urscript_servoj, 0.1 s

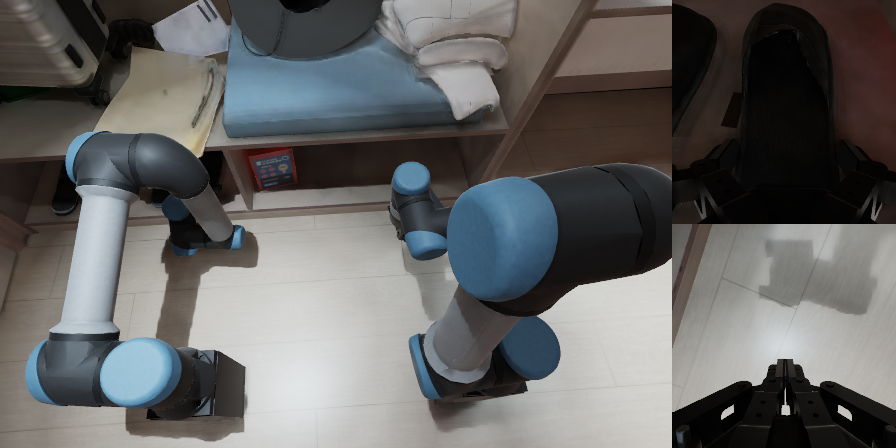R joints -174 -81 144 -154 -95 74, 339 -198 235, 4 -8 -100, -93 -38 -1, 1. L joints -186 -16 104 -223 -86 -4, 676 433 24, 71 0 -71, 0 -100 0, 85. Camera -108 -2 1175, 46 -2 -89, -6 -100 -1
servoj([-3.0378, -1.4140, 2.5057, -2.6906, -1.6528, 1.2891]) # right
rq_move(251) # right
servoj([-3.2460, -0.2770, 1.8185, -3.8965, -1.4959, -0.0771]) # left
rq_move(0) # left

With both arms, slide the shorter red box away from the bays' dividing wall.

rq_move(254) # right
servoj([-3.2478, -0.3150, 1.8628, -3.9041, -1.4949, -0.0781]) # left
